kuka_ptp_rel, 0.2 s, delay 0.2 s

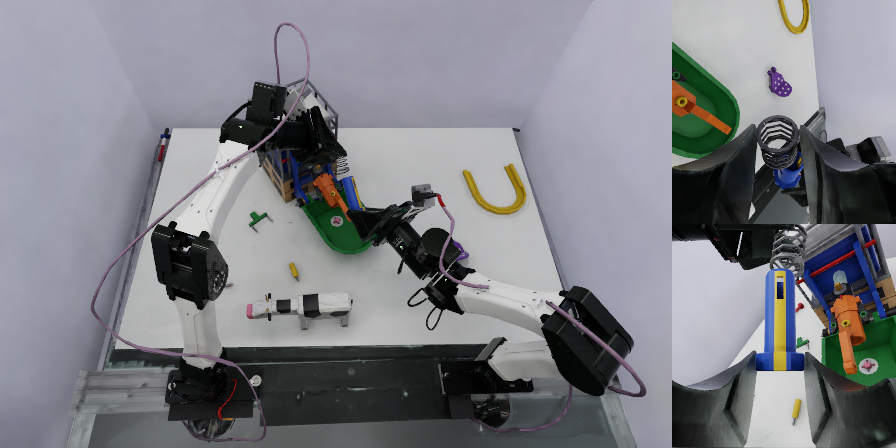R joints 43 76 32 49 7 37, 304 -20 250, 80 59 10, 52 -62 -59, 38. L joints -21 112 114 -42 36 -39, 426 30 296, 39 -77 -50, -18 -60 78, 35. Camera -169 60 981, 52 -3 -86, -3 -100 2

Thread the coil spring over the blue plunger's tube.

R: GRIP(0.0)
L: PTP_REL {A1 0.02, A2 -0.11, A3 -0.14, A4 0.06, A5 -0.01, A6 -0.02}
L: GRIP(0.0)
